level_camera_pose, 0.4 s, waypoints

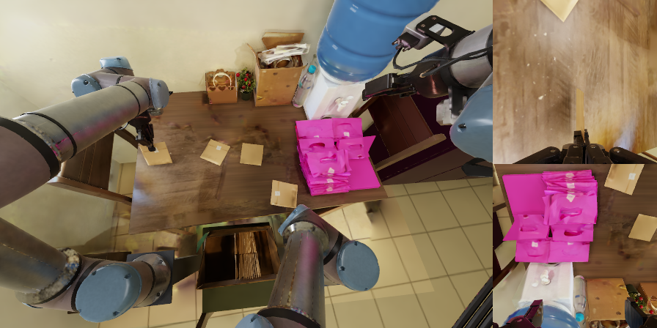R 333 326 331, -2 87 49, -100 2 -8, 88. L -359 674 363, 7 88 -46, 12 -47 -88, 2. Camera 769, 3 91 41, 100 -3 0
R583582333498587549400502492088 L410668341507588454512453412002

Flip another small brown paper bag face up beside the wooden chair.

L410673342507588454512453413000
